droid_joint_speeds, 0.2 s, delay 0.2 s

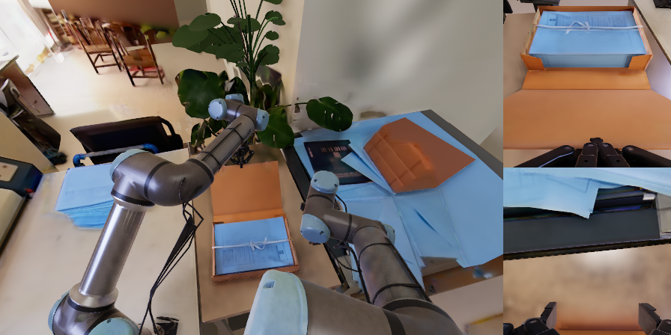R joints 68 -101 140 -129 -90 -117, 347 -274 75, 0 0 -100, -100 -10 0, 88. L joints 61 -36 40 -64 -109 -29, 628 -20 126, -57 -5 -82, -9 100 0, 0. Camera -54 -67 898, 67 0 -74, -2 -100 -2

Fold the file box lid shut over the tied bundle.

[0.00, 0.00, 0.00, 0.00, 0.00, 0.00, 0.00, -0.01, -0.03, 0.04, -0.01, 0.00, -0.01, 1.00]
